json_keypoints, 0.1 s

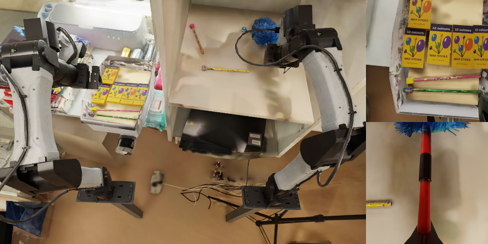R 399 -274 302, 59 -6 -80, -8 -100 1, 0. L 274 348 307, 50 -2 -87, -2 -100 1, 98. Camera -161 29 825, 50 0 -87, 3 -100 2
{"right": {"points": [327.5, -267.0, 398.4, 399.6, -263.9, 302.0, 398.0, -283.8, 302.2]}, "left": {"points": [213.8, 350.3, 410.9, 272.7, 288.8, 307.8, 274.5, 407.0, 306.0]}}

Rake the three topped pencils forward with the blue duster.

{"right": {"points": [278.8, -245.8, 387.5, 339.1, -247.3, 283.2, 337.0, -267.2, 284.2]}, "left": {"points": [213.8, 350.3, 411.0, 272.6, 288.8, 307.8, 274.4, 407.0, 306.0]}}
